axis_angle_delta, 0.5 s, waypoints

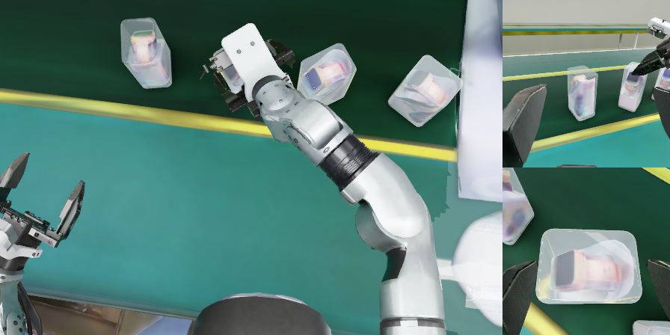R 430 59 123, 65 38 -65, 53 -85 4, 81. L 235 301 203, 91 -42 6, -42 -91 1, 80. Camera 152 7 874, 15 5 -99, 5 -100 -4

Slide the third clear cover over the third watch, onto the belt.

right position: -3.1 -0.5 6.9; rotation: 0.75 0.66 0.02 1.3; gripper: 8.2
left position: 0.0 0.0 0.0; rotation: 0.07 0.92 0.39 0.1; gripper: 8.2
